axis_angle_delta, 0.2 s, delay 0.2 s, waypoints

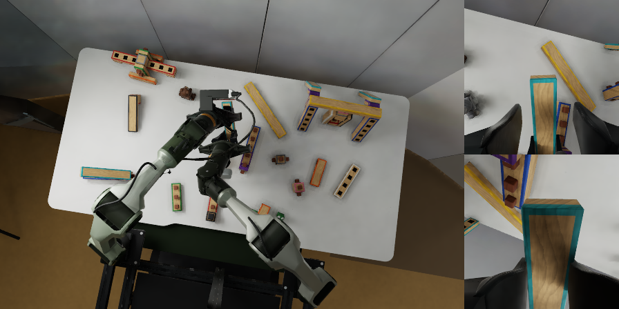R 395 16 114, 70 -15 -70, -13 93 -33, 31. L 457 50 193, 50 -23 -84, 13 -94 33, 49. Camera 210 -23 1295, 11 2 -99, 18 -98 0

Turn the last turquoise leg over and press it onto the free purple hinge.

right position: 0.0 -0.1 0.0; gripper: 0.0
left position: 1.4 -0.4 -2.3; rotation: 0.55 0.76 -0.33 0.6; gripper: 4.9
